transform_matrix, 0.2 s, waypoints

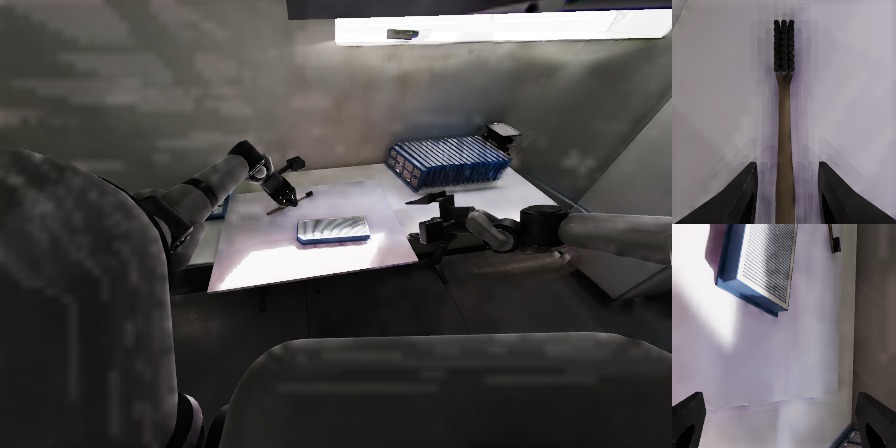R 481 -136 99, 56 67 -48, 53 15 84, 76. L 656 188 24, 26 -40 -88, -82 -58 2, 30. Base. Camera 59 53 498, 72 0 -70, -2 -100 -1
right matrix: -0.635 0.528 0.564 0.481 0.724 0.152 0.673 -0.136 0.270 0.835 -0.479 0.099; gripper: 0.076
left matrix: 0.516 -0.816 0.261 0.656 -0.712 -0.578 -0.399 0.188 0.476 0.020 -0.879 0.024; gripper: 0.030
base: 0.000 0.000 0.000

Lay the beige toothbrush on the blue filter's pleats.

right matrix: -0.635 0.530 0.563 0.480 0.724 0.153 0.672 -0.136 0.270 0.834 -0.481 0.099
left matrix: 0.517 -0.815 0.263 0.657 -0.712 -0.579 -0.396 0.189 0.475 0.017 -0.880 0.023
